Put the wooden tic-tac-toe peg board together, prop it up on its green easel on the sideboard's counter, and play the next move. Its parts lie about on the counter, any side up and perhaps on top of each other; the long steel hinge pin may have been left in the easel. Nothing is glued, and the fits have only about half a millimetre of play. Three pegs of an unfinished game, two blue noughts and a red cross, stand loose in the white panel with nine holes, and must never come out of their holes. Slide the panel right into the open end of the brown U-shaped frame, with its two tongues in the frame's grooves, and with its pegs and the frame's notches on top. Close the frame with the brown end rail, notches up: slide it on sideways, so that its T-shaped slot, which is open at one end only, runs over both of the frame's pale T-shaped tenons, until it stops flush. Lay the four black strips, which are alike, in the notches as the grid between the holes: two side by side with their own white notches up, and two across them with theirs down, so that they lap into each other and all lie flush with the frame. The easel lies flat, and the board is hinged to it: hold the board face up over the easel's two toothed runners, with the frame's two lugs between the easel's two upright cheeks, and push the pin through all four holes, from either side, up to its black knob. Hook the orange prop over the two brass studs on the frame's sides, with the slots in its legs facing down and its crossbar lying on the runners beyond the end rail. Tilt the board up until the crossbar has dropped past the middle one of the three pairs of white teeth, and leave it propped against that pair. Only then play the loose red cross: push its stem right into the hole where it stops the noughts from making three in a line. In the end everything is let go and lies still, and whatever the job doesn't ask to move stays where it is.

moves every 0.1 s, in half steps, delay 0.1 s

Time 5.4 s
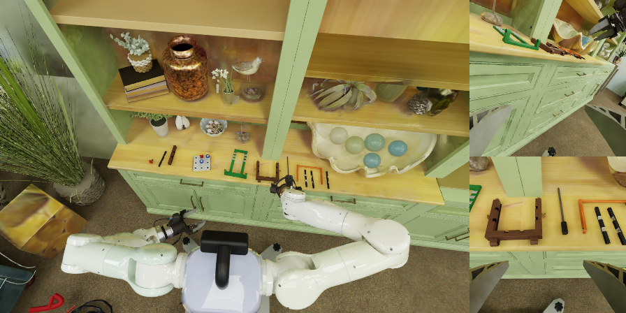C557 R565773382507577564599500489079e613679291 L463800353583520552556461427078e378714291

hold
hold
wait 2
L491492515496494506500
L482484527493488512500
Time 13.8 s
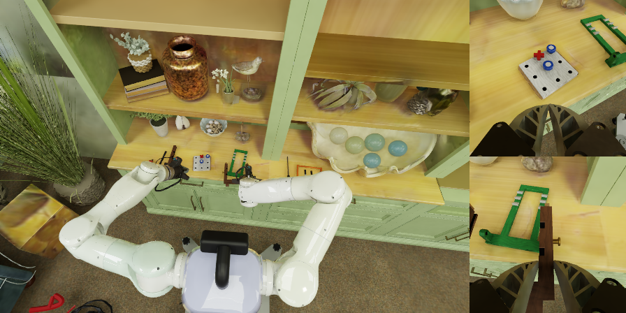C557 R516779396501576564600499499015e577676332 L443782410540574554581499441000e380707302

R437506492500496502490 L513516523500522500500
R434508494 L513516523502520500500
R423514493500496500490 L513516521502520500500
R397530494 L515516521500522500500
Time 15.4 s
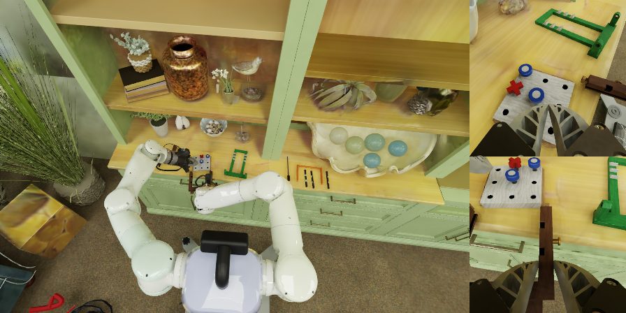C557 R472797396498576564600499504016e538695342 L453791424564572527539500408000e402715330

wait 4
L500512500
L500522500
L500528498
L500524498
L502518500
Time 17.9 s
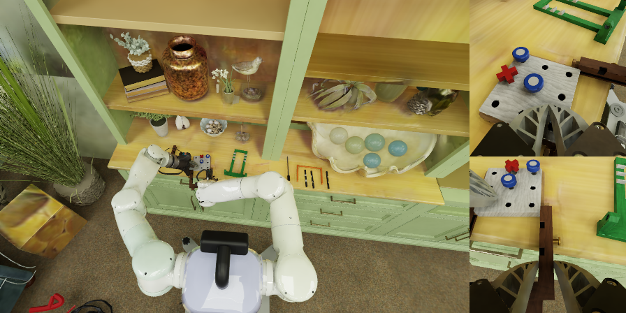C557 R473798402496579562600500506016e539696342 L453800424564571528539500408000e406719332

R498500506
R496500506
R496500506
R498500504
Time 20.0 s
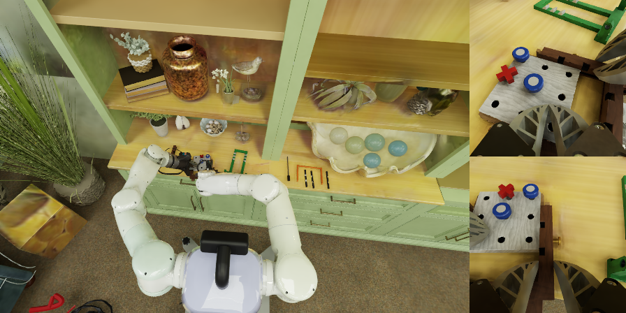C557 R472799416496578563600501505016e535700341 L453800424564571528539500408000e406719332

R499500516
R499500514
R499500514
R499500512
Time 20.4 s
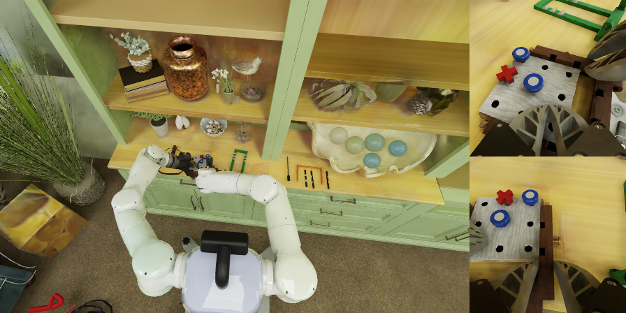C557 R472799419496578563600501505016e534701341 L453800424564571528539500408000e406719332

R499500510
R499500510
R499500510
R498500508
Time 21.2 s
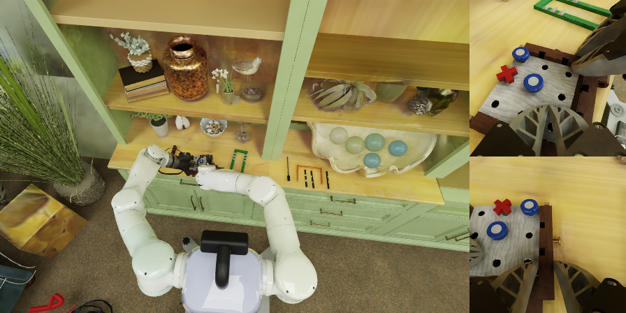C557 R471799423496578563600501505016e533704340 L453800424564571528539500408000e406719332

R498500508
R498500508
R498500508
R498500506
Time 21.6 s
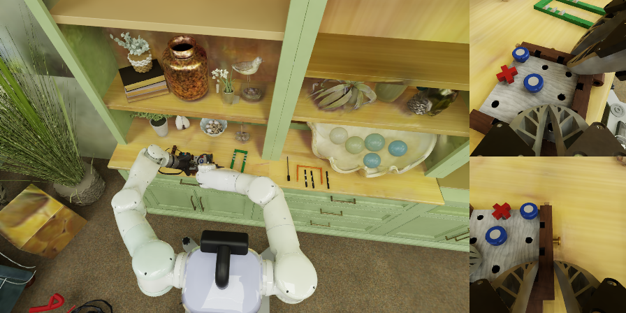C557 R471799425496578563600501505016e532704340 L453800424564571528540500408000e406719332

hold
hold
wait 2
L498482498
L498462498
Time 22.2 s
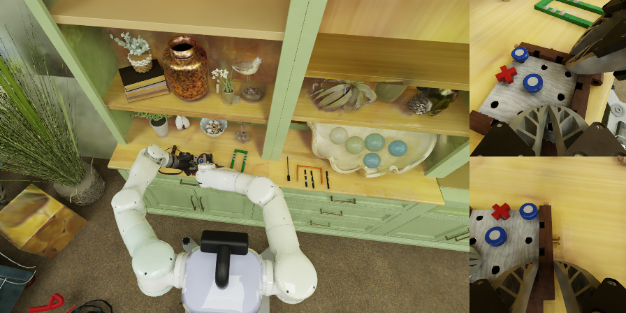C557 R471799425496578563600501505016e532704340 L453800424564572527540499408000e405718331

L478452497502500500524
L460452498504500500524
R500490500 L444458495502498500517
R500480500 L440458494
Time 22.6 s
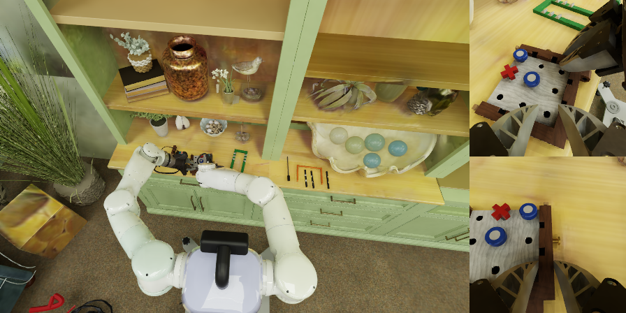C557 R471798425496578563600501505016e532704340 L447794421564572526539499408023e400715328

R502474502500496500490 L450470501502488500500
R506474506500492500490 L462480508502480500500
R513484509500482500490 L468486508502474500500
R517490513502472500490 L463490512502468500500
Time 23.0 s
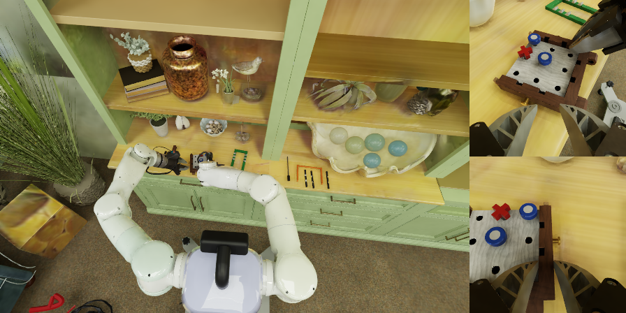C557 R471794426491578562599501512016e536701341 L438791421559573533550499414023e394713323

R527496514500468498490 L469490510502472500500
R529498514500468498490 L476490507502478500500
R527496514502474498490 L477490509502476498500
R523498511500478498490 L471490510500472498500
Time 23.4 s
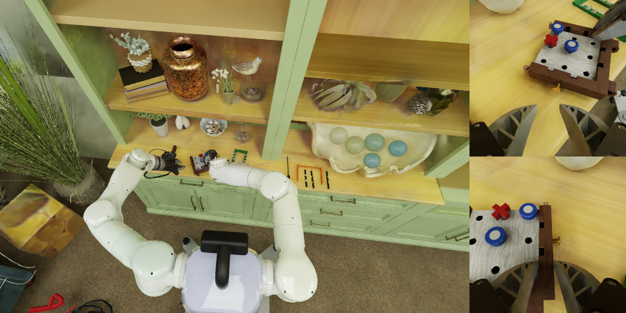C557 R475794428478577559594500534016e544697342 L433792422551574544566499425023e389712316

R521498511500474500490 L473490510500474500500
R525496517500468500490 L479488509502480500500
R533496520500470498490 L479490509502476500500
R531494520502472498490 L471490512502472500500
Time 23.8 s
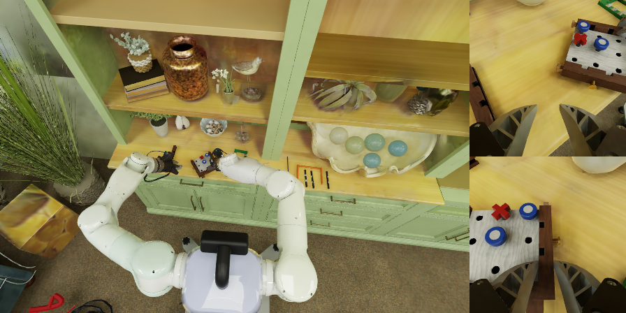C557 R478795430465578552584501554016e549696342 L427793423542575551578499438023e386711312

R521504515502482500490 L477490509502476500500
R517514511502492500490 L479490509500478500500
R506512504 L477490509500476498500
R504504502 L471488512502472500500
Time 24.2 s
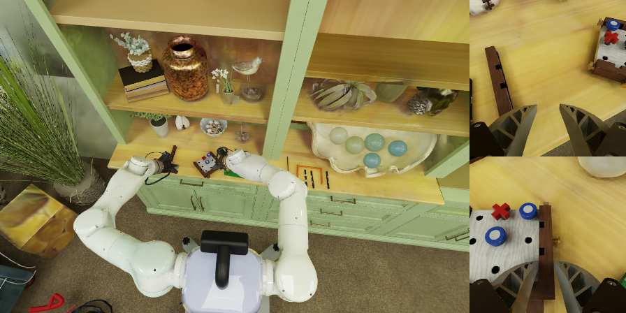C557 R481797431461578549578500562016e551696342 L422793424532576557588498453023e384711309

R500496504 L473490510502476500500
R500496502 L483490509502480500500
L473492512500472500500
L469492512500466500500
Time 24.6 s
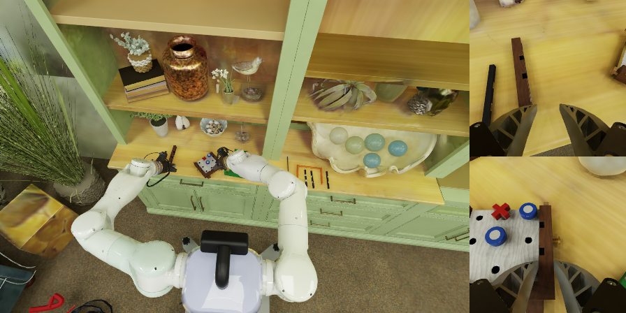C557 R481797431461578549578500562016e551696342 L416794424520577561595499470023e383712307

L471490510500470500500
L477490509500476500500
L487488509502486500500
L500488508
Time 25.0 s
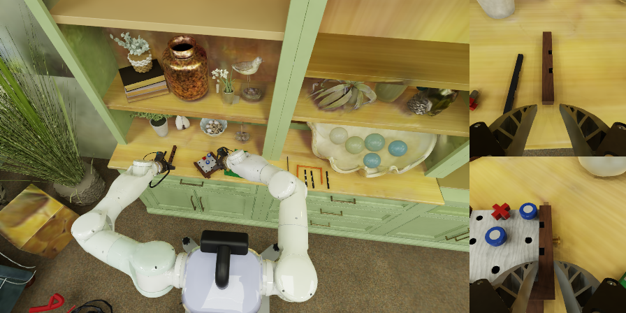C557 R481797431461578549578500562016e551696342 L410795425508578562599500487023e383712307

L504488508
L501488510
L502488508
L500488508
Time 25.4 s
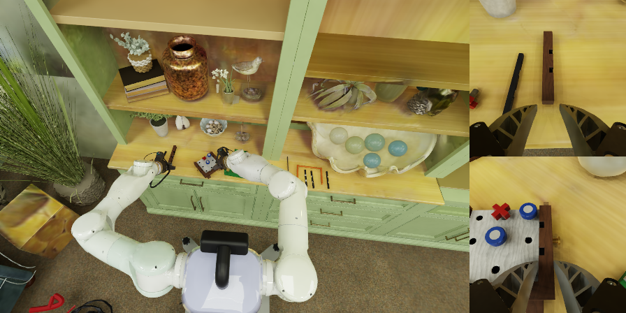C557 R481796431461578549578500562016e551696342 L411794425509578563599500487023e383712307

L500490506
L500492504
L498496502
hold
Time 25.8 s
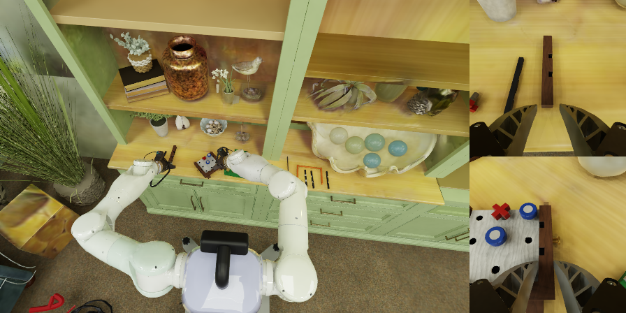C557 R481796431461578549578500562016e551696342 L411793426509577563599499487023e383712307

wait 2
R500504500
R500508500
R500512500
R500510500
R500510498
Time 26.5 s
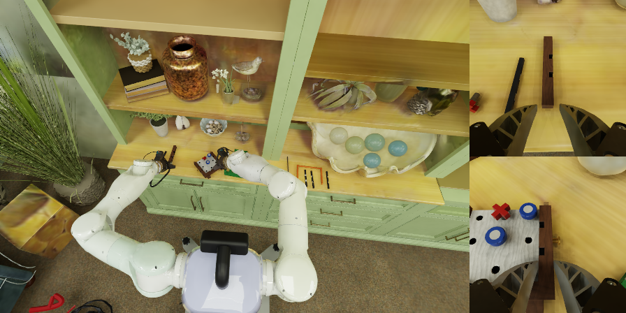C557 R481798432461577550579501562016e550697342 L411793426509577563599499487023e383712307

R498506502
R496506504
R496504504
R498504500
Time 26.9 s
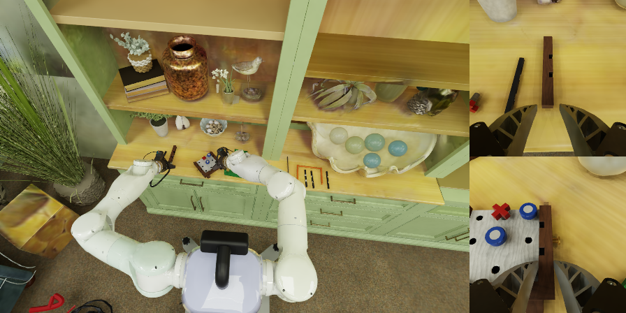C557 R481798432460577550579500562016e550698342 L411793426509577563599499487023e383712307

R500504498
R500504498
R500504498
R500504498
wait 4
L500500500508500498500
L500500498514500497500
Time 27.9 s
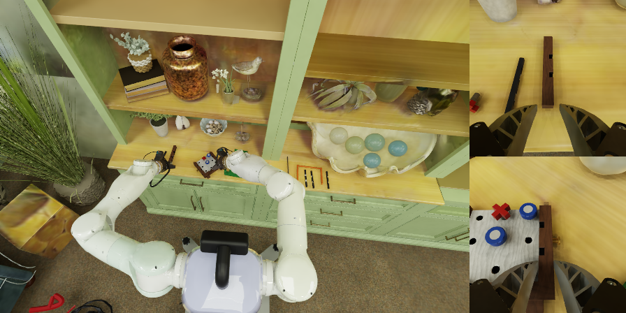C557 R481798432461577550579500562016e549698342 L411792427509575566599499487023e383712306

L499508490512500499500
L501510488512500499500
L501510490514500499500
L499512488514500499500
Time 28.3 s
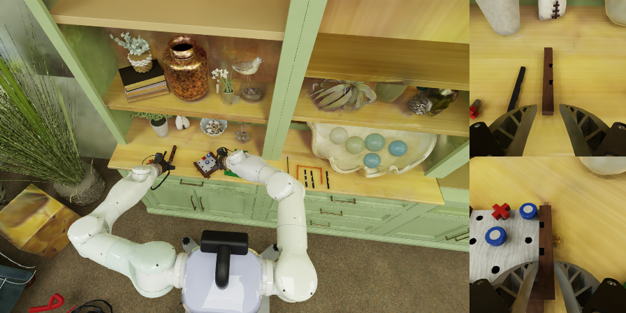C557 R481798432461577550579500562016e549698342 L411792427510566574599499488023e381712303

L499512488506500500500
L499510490
L502504496
L504504498
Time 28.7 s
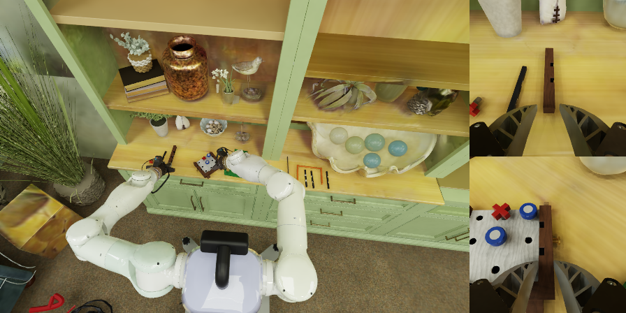C557 R481798432461577550579500562016e549698342 L411793425510564576599499488023e381712301

L504504498
L504504498
L504504498
L504502498
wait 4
L500516506
L501532514500502502500
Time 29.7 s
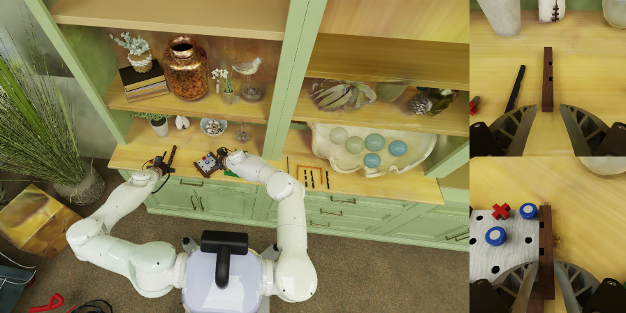C557 R481798432461577550579500562016e549698342 L411794426510564576599499488023e381713302

L501538516
L503534516
L503526512
L502520508
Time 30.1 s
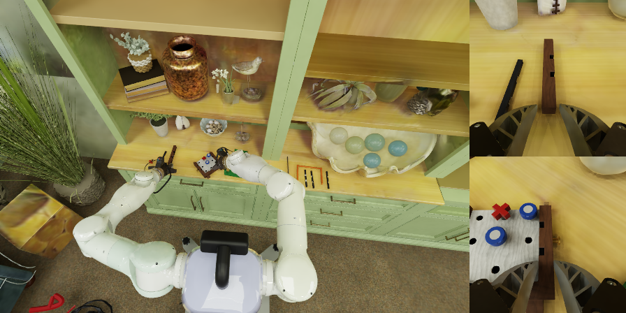C557 R481798432461577550579500562016e549698342 L411801428510565576599500487023e383716305

L500510506
L500504502
L498500502500500500476
L498500500500500500476
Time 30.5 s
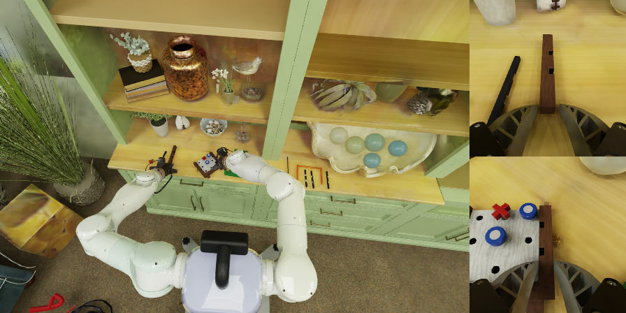C557 R481798432461577550579500562016e549698342 L411802429510565576599500487015e384717306

L498498500500500502485
L498498500500500502485
L500500500500500500485
L500484500
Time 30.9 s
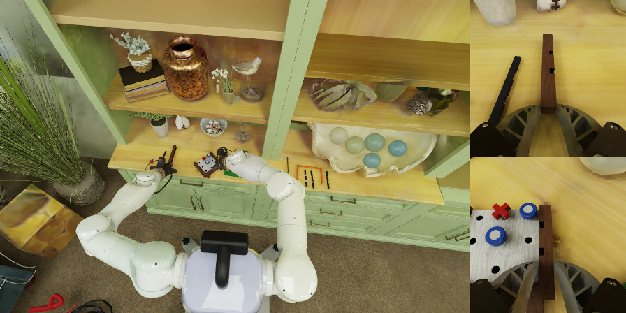C557 R481798432461577550579500562016e549698342 L411802429510565576599500487015e384717305

L500468500
L498454504
L496452506
L498468504
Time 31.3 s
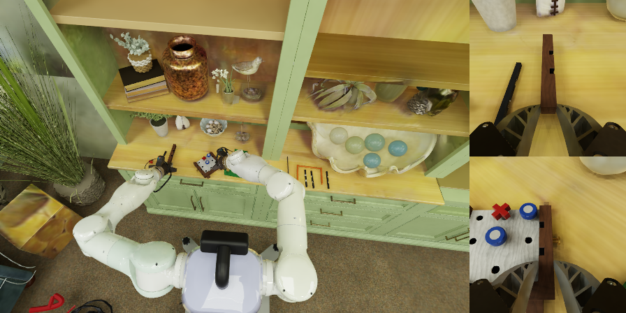C557 R481798432461577550579500562016e549698342 L412796429510565575599500486015e383715305

L498486502
L500496502
L500496502
L500496502
L500496502
L500496502
hold
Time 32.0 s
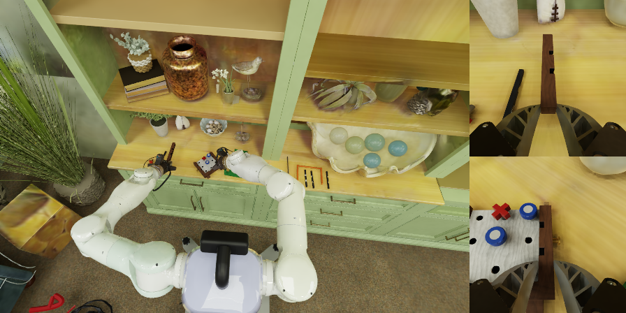C557 R481798432461577550579500562016e549698342 L411794429510565575599500487015e382714304

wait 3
L503500490500510500490
L507502482500522500490
L506506472500530500490
L504508466500534502490
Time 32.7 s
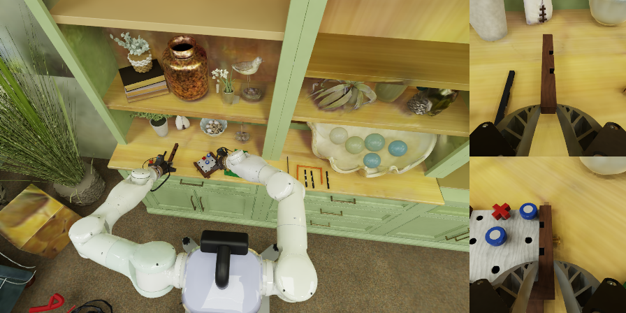C557 R481798432461577550579500562016e549698342 L414794426522564574596499473015e381712302

L500508470500530502490
L497508478500522502490
L501506478500524500490
L506506474498528500490
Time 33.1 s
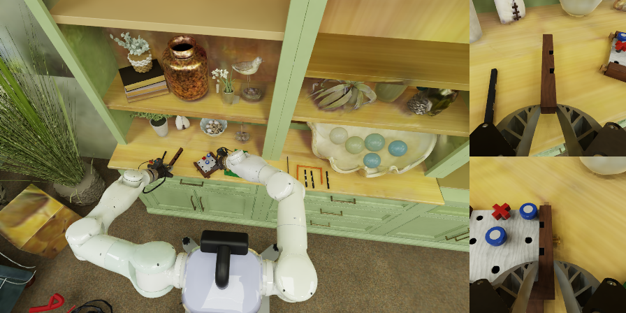C557 R481798432461577550579500562016e549698342 L417795420537564568588499453015e380711301

L501506476498524502490
L501506480500520502490
L507508476500526500490
L510510471500532500490
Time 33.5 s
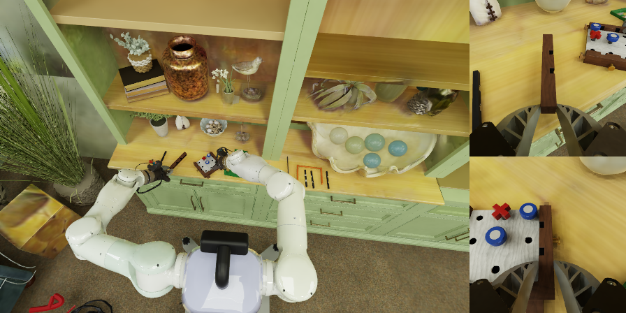C557 R481798432461577550579500562016e549698342 L418795415548564560578499438015e381711302

L508508471498532500490
L508508471498530500490
L505514484500520500490
L504526492500510502490
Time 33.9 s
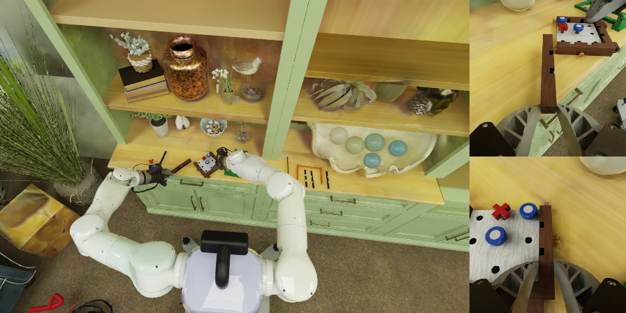C557 R481798432461577550579500562016e549698342 L419796410559564549564499423015e382712305

L504520494
L502512494
L500506496
L500506496
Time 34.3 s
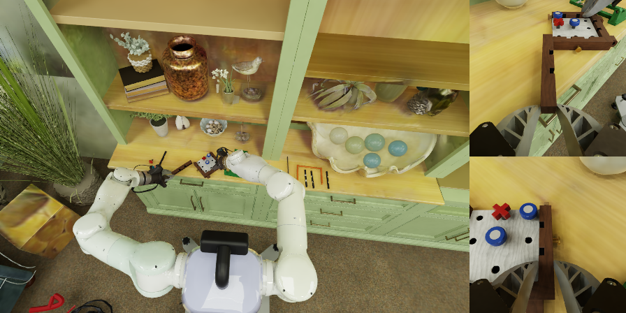C557 R481798432461577550579500562016e549698342 L420798410560564548563500422015e383713306

L500506496
L500506496
L500504498
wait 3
L502510502498500500490
L504518504496500502490
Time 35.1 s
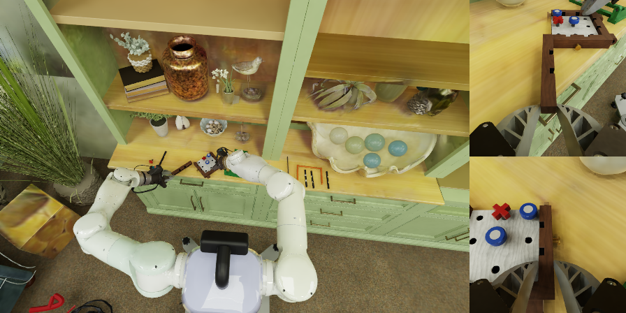C557 R481798432461577550579500562016e549698342 L420799410560565548563499422015e384714307

L506514502
L506506506
L507506510500500502490
L506504508
